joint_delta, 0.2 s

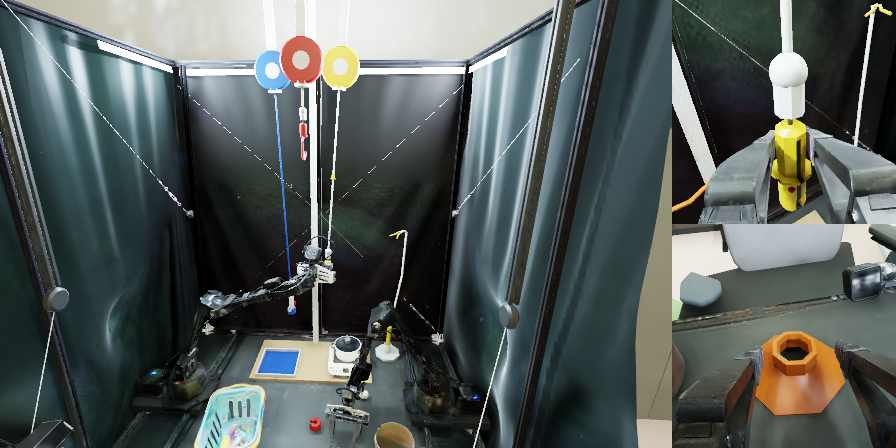R joints -4 33 41 -86 -78 15, -201 -140 44, -97 16 -20, 17 99 -1, 57. L joints -5 21 -42 83 71 -68, 163 -64 518, 91 -42 2, -42 -91 -3, 20. Camera -999 -168 1026, 96 6 -28, 6 -100 1

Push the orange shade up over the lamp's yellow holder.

R517517493513505495501 L500500500500500500480
